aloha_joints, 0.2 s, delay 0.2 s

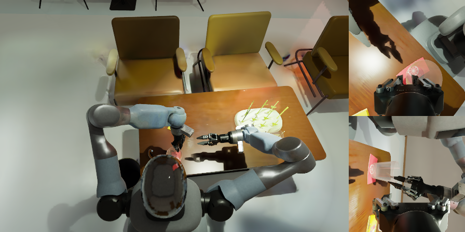R joints -100 -36 25 101 -54 34 76, 342 -171 179, -4 98 -18, -7 18 98, 92. L joints 116 82 -87 -99 -62 26 59, 320 -71 95, -22 -8 -97, -78 61 13, 23. Camera -95 -15 1231, 50 -2 -87, -1 -100 2
[2.019, 1.428, -1.521, -1.725, -1.075, 0.449, 1.026, 0.22, -1.752, -0.628, 0.430, 1.754, -0.942, 0.594, 1.333, 0.89]

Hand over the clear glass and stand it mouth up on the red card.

[1.964, 1.412, -1.542, -1.696, -1.081, 0.437, 1.108, 0.27, -1.752, -0.628, 0.430, 1.754, -0.942, 0.594, 1.333, 0.89]
